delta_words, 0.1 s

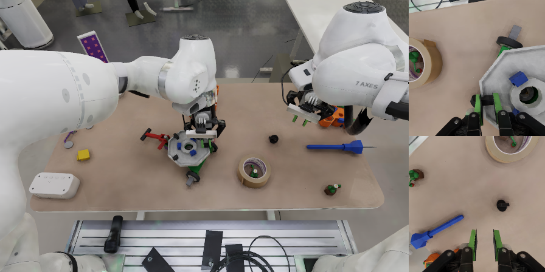R 297 547 429, 0 100 -1, -84 0 54, 28. L -5 621 390, 7 96 -27, -100 6 -3, 20. Camera 721, -2 83 56, 100 2 0

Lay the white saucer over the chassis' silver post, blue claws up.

R right 0 tipaway 0 open 1 L down 6 tipaway 0 close 19
